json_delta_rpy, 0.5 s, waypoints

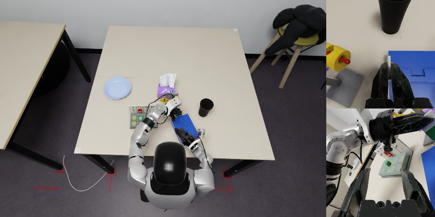R 272 -49 143, 76 65 -5, 36 -48 -80, 46. L 401 -65 114, 31 -74 -59, -92 -39 1, 4. Camera -117 40 1077, 48 0 -87, 2 -100 1

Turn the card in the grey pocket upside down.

{"right": {"rotation": {"roll": 0.0, "pitch": 0.0, "yaw": -0.1}}, "left": {"position": {"x": -0.5, "y": 0.8, "z": -5.2}, "rotation": {"roll": 0.0, "pitch": 0.1, "yaw": 0.2}, "grip": 0.00}}
